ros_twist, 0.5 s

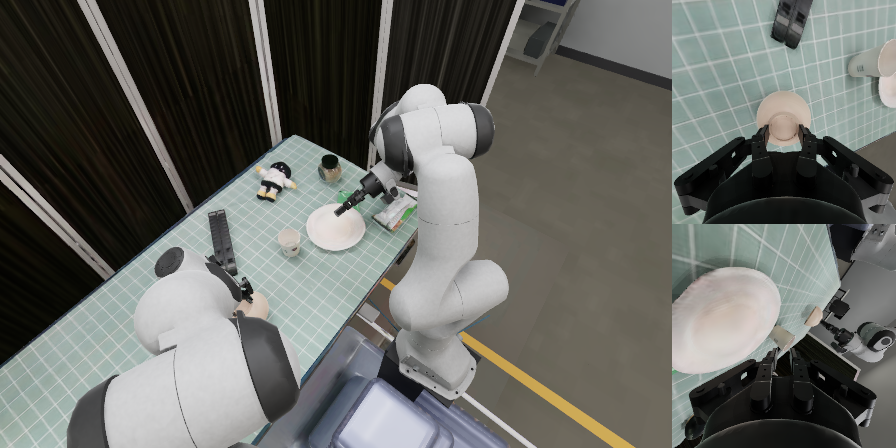R 436 -402 113, 26 88 -40, -45 48 76, 22. L 427 23 103, -5 -25 -97, -18 -95 25, 45. Camera -57 167 1049, 40 -45 -80, -75 -67 0

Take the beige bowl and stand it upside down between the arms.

right_twist: {linear: {x: -0.016, y: -0.104, z: -0.040}, angular: {x: -0.07, y: 0.40, z: -0.19}}
right_gripper: {position: 0.021}
left_twist: {linear: {x: -0.004, y: 0.013, z: -0.040}, angular: {x: 0.46, y: -0.08, z: 0.00}}
left_gripper: {position: 0.006}
